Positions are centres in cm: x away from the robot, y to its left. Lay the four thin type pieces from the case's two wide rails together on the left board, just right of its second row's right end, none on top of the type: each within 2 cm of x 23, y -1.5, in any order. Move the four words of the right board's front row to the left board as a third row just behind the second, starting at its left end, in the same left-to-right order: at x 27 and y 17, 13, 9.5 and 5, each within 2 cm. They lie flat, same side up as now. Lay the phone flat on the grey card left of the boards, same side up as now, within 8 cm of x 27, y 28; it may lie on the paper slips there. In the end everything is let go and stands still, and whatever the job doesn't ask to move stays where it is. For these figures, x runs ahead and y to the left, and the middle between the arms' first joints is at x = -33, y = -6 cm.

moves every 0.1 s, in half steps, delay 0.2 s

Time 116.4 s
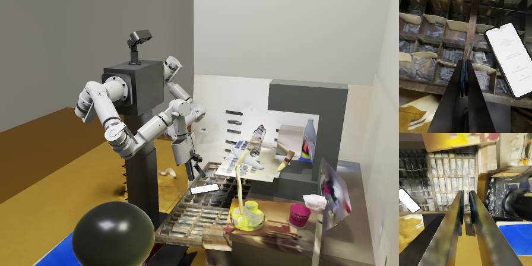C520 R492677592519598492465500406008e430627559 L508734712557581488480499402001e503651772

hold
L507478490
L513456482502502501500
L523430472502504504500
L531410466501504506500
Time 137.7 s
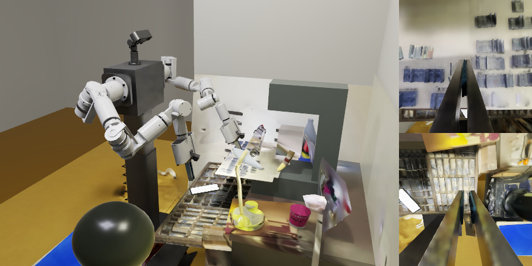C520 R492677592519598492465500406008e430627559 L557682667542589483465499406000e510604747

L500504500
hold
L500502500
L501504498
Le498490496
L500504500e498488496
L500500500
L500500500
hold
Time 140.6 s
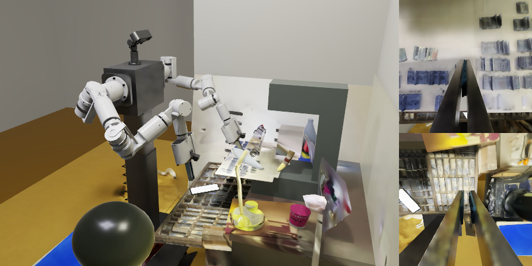C520 R492677592519598492465500406008e430627559 L558682669543589483465499406000e512601749

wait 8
L496480502
L495460504
L472464511
L448472519
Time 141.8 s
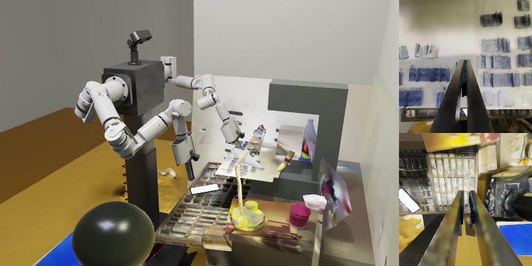C520 R492677592519598492465500406008e430627559 L557681670542589483465499406000e513600750

L457480518
L472486514
L485494506
hold
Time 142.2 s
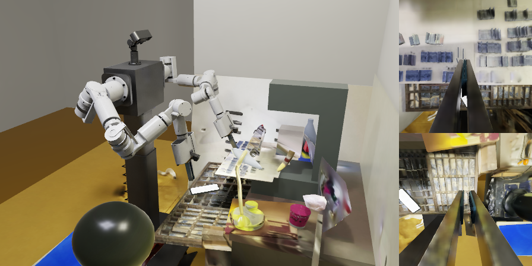C520 R492677592519598492465500406008e430627559 L548675673542589484465499406000e516595753

hold
hold
L475502504502500501540
L450504507502500504540
L422506514502500507540
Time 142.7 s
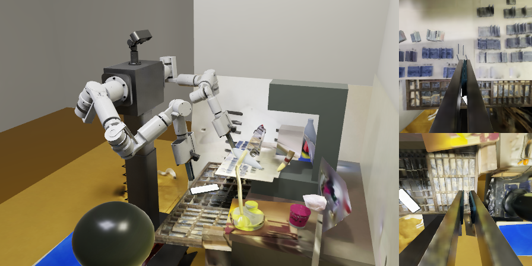C520 R492677592519598492465500406008e430627559 L546675674542589484466499406005e517594754

L401508519504500508540
L400524517504498508540
L404538518501494508540
L427564518498488509531e490554490
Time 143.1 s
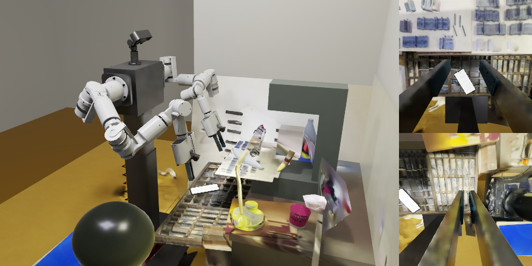C520 R492677592519598492465500406008e430627559 L529677677538591486467499406055e516594753

L445588517498482509518e487574490
L461602516498478509500
L475606514498476506500
L479606512498476506500
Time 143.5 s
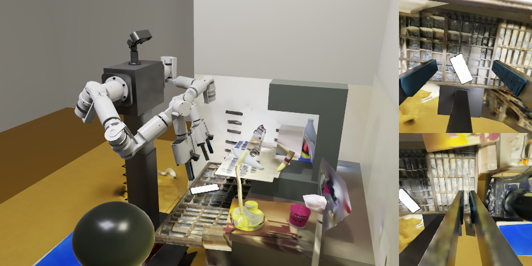C520 R492677592519598492465500406008e430627559 L514691681533594489478496403093e513604751

L479606512497476508500
L479608512497476508500e470586507
L479608512497478508500e464588508
L483600510498484506500
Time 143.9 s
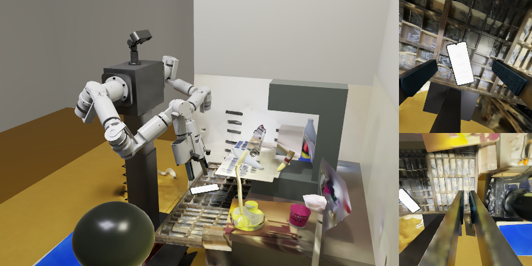C520 R492677592519598492465500406008e430627559 L510714683530595493497494400093e508619750

L490590507498490503500
L493564502
L496540502
L497520500
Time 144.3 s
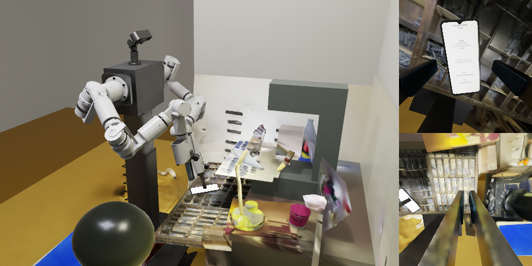C520 R492677592519598492465500406008e430627559 L507735685527596495509492401093e502633751

L498504499e490510500
hold
hold
hold
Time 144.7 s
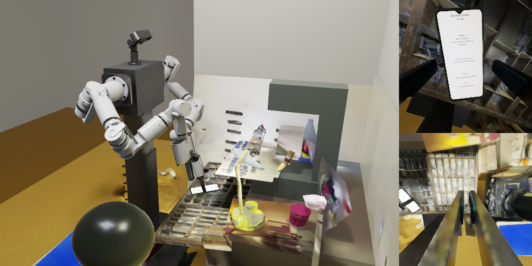C520 R492677592519598492465500406008e430627559 L507738685527596494509491401093e499636751

hold
L500502500
L500504500
L500504500
L499504502501498498500
L499506502
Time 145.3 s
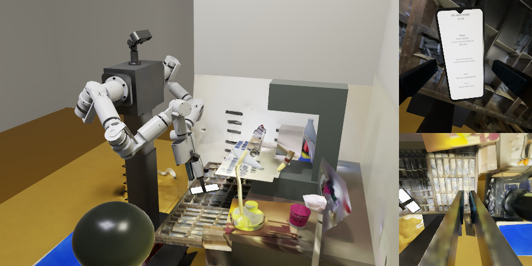C520 R492677592519598492465500406008e430627559 L507739685527596494509492401093e499637751

L497506500
L500504500
L500504500
L500504500
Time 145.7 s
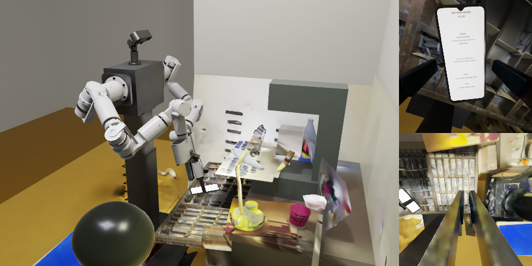C520 R492677592519598492465500406008e430627559 L507740685528596495510492401093e498637751

L500504500
L500506500e492512504
L500506500e492514504
L497504500
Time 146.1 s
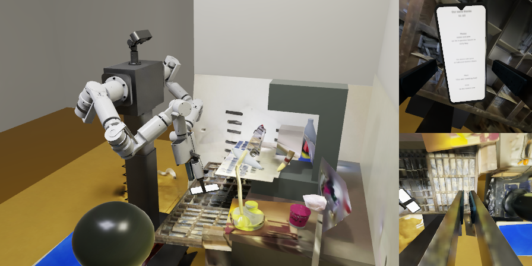C520 R492677592519598492465500406008e430627559 L507741685528596495510492401093e498638751

L499502502
L500504500
hold
hold
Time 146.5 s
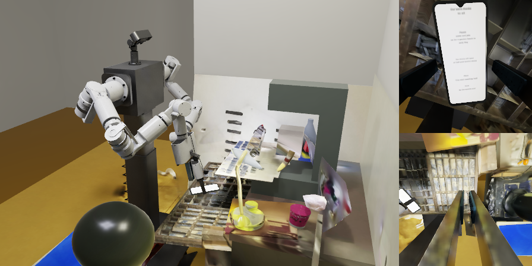C520 R492677592519598492465500406008e430627559 L507741685528596495510492401093e497639751

hold
L500498500
L499496502
hold
hold
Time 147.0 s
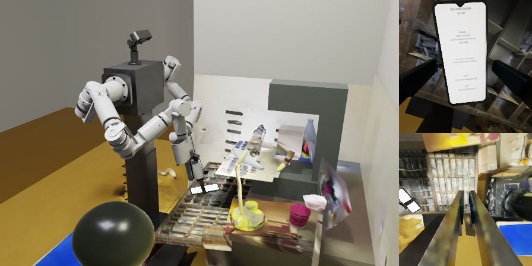C520 R492677592519598492465500406008e430627559 L507741685528596495510492401093e496639751

hold
hold
L500500500500500500460
L500500500500500500460
L500500500500500500460
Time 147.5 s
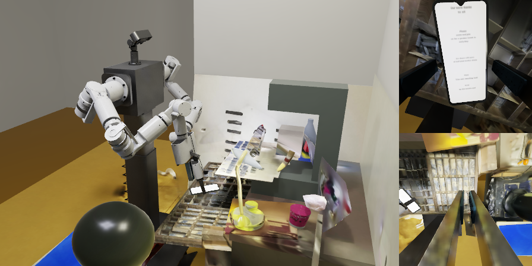C520 R492677592519598492465500406008e430627559 L507741685528596495510492401088e497639751

L500500500500500500460
L500500500500500500460
L500500500500500500460
hold
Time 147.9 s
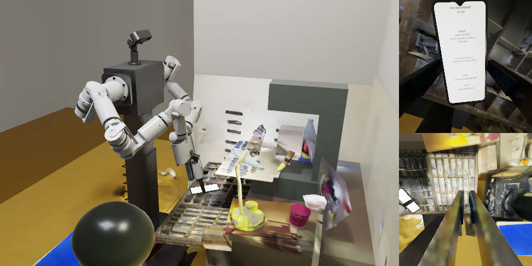C520 R492677592519598492465500406008e430627559 L507741685528596495510492401076e497639751

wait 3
L500472500
L500442500501502498490
L500412503502514497490
L495394504504524495490
L496388505505526494490
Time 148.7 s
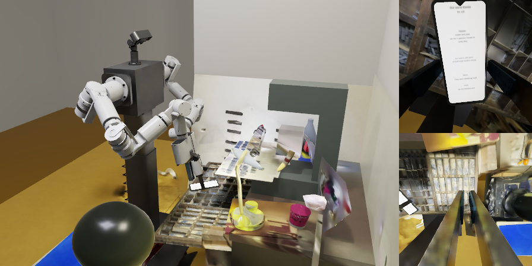C520 R492677592519598492465500406008e430627559 L505733686528596495507493400076e500636752

L496386505505528494490e531456506
L496394505505526494490e525460504
L495402504505524494490
L496426502504518495490
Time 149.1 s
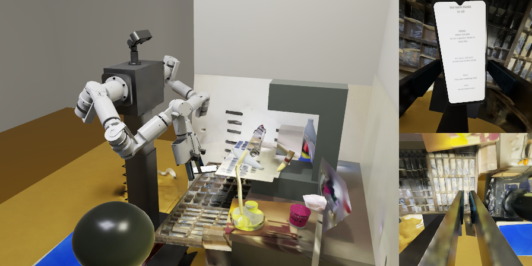C520 R492677592519598492465500406008e430627559 L504709687531595493486497401076e508625753

L499450502502512497490
L499476502500506500490
L500494500
hold
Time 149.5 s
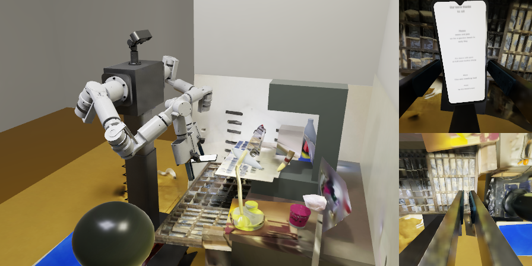C520 R492677592519598492465500406008e430627559 L503695688532594491474500403076e512618753

hold
hold
L505494496e498500499
L516476489498504496490e502500501
L532452481496506492490e504502505
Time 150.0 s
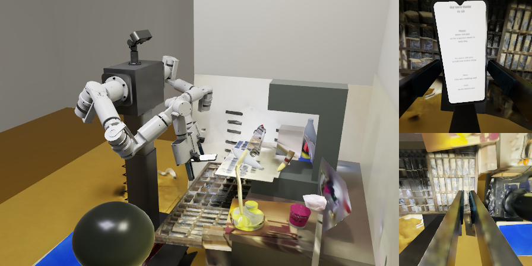C520 R492677592519598492465500406008e430627559 L503695687532594490474499404076e512617753

L550432477494508491490e504502508
L563416482493508490490e509504512
L576404492494506488490e508506513
L588400509497502488490e508508513
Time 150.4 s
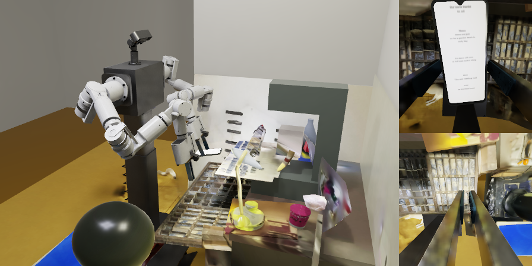C520 R492677592519598492465500406008e430627559 L511683683537592485468498405076e513618754

L595400526498500489490e508508513
L595408546503498492490e508510513
L593420567505494496490e506512512
L583436582507492500490e506514515
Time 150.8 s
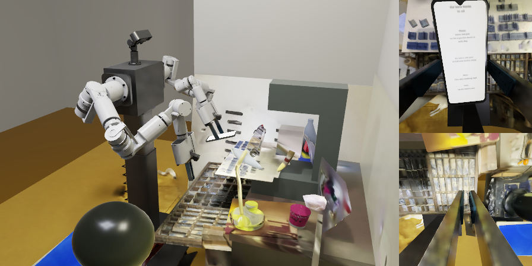C520 R492677592519598492465500406008e430627559 L531660686545588483465499406076e515619757

L572454594509492504490e505514514
L557470597511492508490e505514514
L541484596510492513490e504514511
L528494586509494514490e503514510
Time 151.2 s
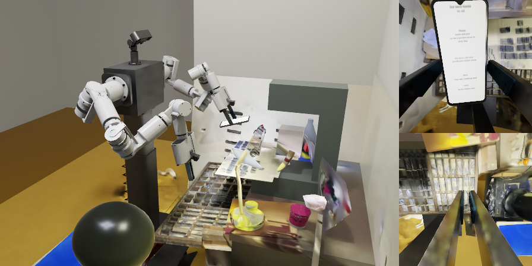C520 R492677592519598492465500406008e430627559 L549647705545589490469505405076e516622760

L517500570508496513490e501512508
L509502552506496509490e501508506
L503502530504498505490e500506503
L500502510e499504502
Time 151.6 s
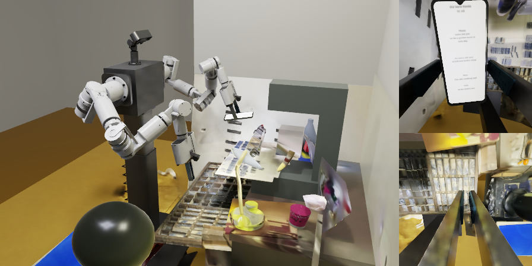C520 R492677592519598492465500406008e430627559 L555646722536593498472509405076e517624762

hold
hold
hold
hold
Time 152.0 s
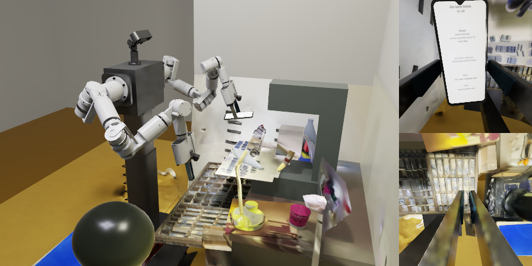C520 R492677592519598492465500406008e430627559 L555646725535594500472510404076e517625762

L506502499497498500490e500502500
L520504497493494502490e499504502
L539508494488492503490e499506502
L558514496483488502490e499510502
L573524502482484504490e498512503
L585536513482482504490e496514502
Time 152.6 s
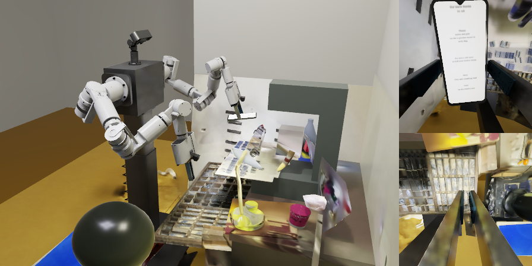C520 R492677592519598492465500406008e430627559 L561648724533594495477503403076e516626763

L591550525485482504490e494516501
L588568536489484504490e493518500
L582586544495486504490e493518500
L570604550501490506490e491518498
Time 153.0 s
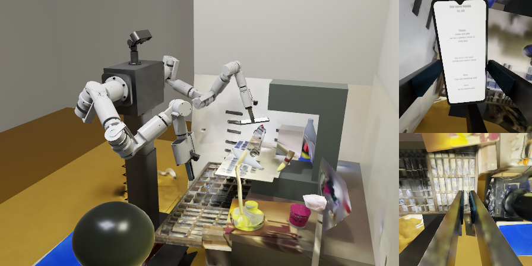C520 R492677592519598492465500406008e430627559 L580657728531594487489490401076e516629763

L553614549505496506490e491518496
L534616541506502505490e489518494
L519616532508506506490e489516494
L507610520510510507490e492512494
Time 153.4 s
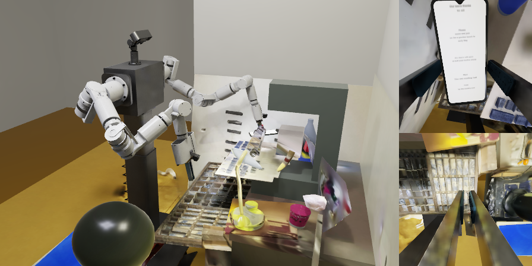C520 R492677592519598492465500406008e430627559 L594680738528595490495491401076e514634763

L500594510509514504490e492510494
L493576502508514503490e492510494
L491556498505510504490e494506495
L494530498502506501490e497504498
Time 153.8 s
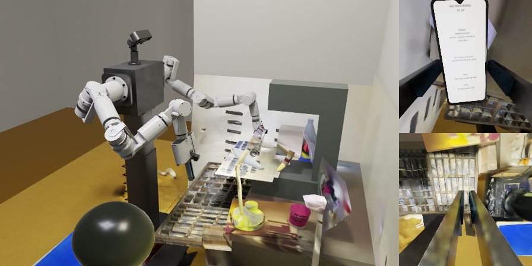C520 R492677592519598492465500406008e430627559 L595704742522597495486498401076e511637761

L498510499e498502499
hold
hold
hold
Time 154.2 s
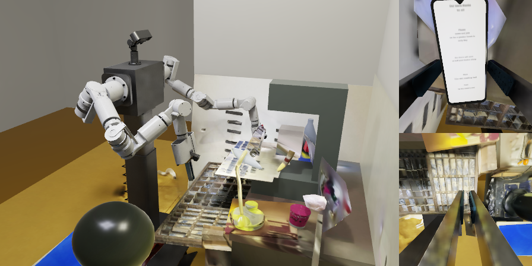C520 R492677592519598492465500406008e430627559 L594710742521598495482499402076e510638761

hold
L500502500
L500504500
L500504500
hold
L500502500
L500504500
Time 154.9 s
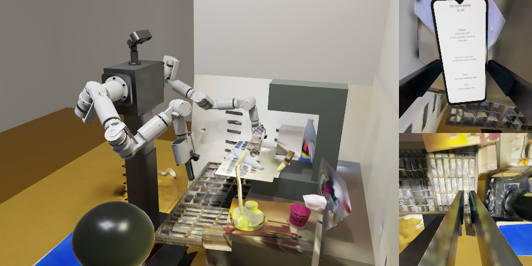C520 R492677592519598492465500406008e430627559 L594710742522597495482499402076e510638761

L500506500
L500500500
L500500500
hold
hold
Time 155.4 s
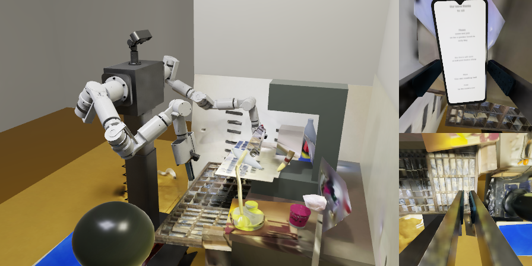C520 R492677592519598492465500406008e430627559 L594710742522597495482499402076e510638761

L500500500500500500515
L500500500500500500515
L500500500500500500512
hold
hold
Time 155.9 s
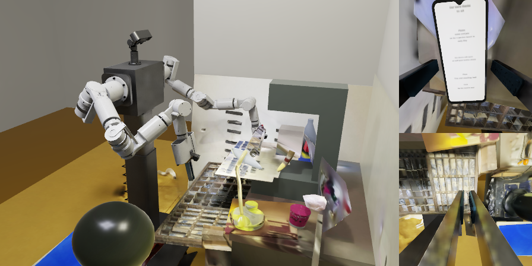C520 R492677592519598492465500406008e430627559 L594710742522597495482499402090e510638761

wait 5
L500490500e500498500
L497460500500496500500e504492498
L492422497499494502500e505484496
L486394489e509476494
L474380481e509474494
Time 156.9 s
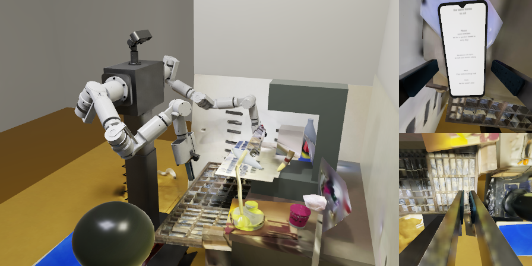C520 R492677592519598492465500406008e430627559 L593705742521598495484499401090e511637761

L465380476e508474493
L459394474500504500500e506476492
L461416478501506498500e505480494
L475450486e502488497
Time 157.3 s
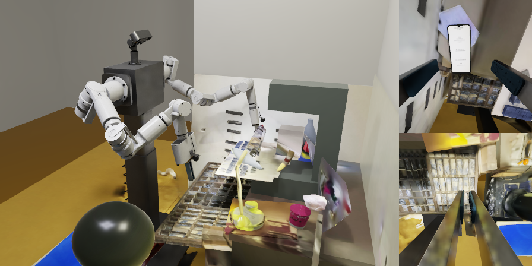C520 R492677592519598492465500406008e430627559 L587680738521598495484498401090e513632759

L491484496e501494498
hold
hold
hold
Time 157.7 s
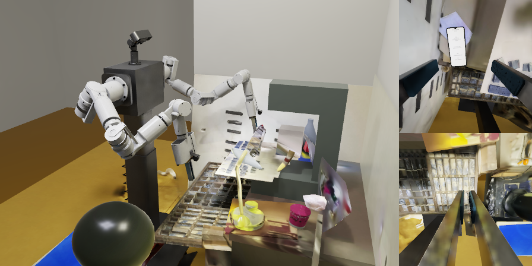C520 R492677592519598492465500406008e430627559 L583670736522597495482499402090e513629759

hold
hold
hold
hold
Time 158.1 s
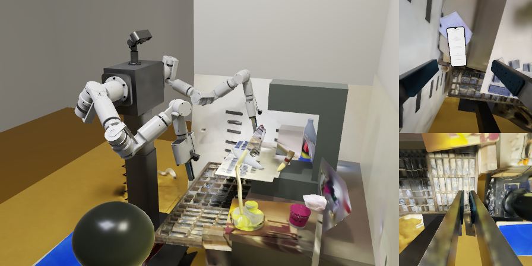C520 R492677592519598492465500406008e430627559 L583670736522597495482499402090e513629759

hold
hold
hold
hold
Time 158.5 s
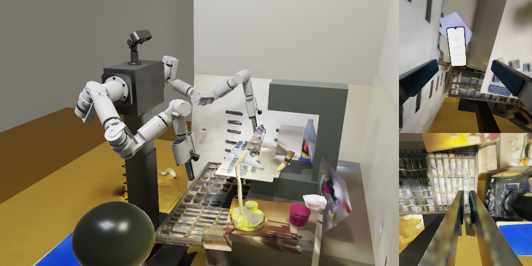C520 R492677592519598492465500406008e430627559 L583670736522597495482499402090e513629759

hold
hold
hold
hold
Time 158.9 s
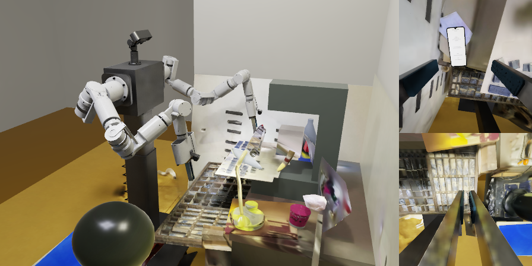C520 R492677592519598492465500406008e430627559 L583670736522597495482499402090e513629759

done
